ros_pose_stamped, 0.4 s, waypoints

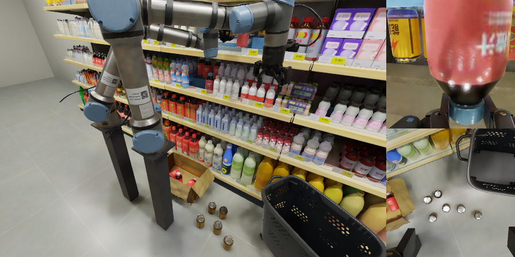R 284 -630 1052, 16 -6 -98, -34 -94 0, 88. L 645 -347 1300, 96 -27 7, 27 96 0, 33. Camera -455 -775 1298, 69 49 -54, 58 -81 0
right_pose: {position: {x: 0.2838, y: -0.6301, z: 1.0522}, orientation: {x: 0.981, y: -0.173, z: 0.085, w: 0.017}}
right_gripper: {position: 0.0876}
left_pose: {position: {x: 0.6446, y: -0.3467, z: 1.3005}, orientation: {x: 0.093, y: 0.676, z: -0.100, w: 0.724}}
left_gripper: {position: 0.0326}

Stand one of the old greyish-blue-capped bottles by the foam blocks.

right_pose: {position: {x: 0.2835, y: -0.6300, z: 1.0520}, orientation: {x: 0.981, y: -0.173, z: 0.085, w: 0.017}}
left_pose: {position: {x: 0.6440, y: -0.3461, z: 1.2618}, orientation: {x: 0.092, y: 0.677, z: -0.100, w: 0.724}}
left_gripper: {position: 0.0000}
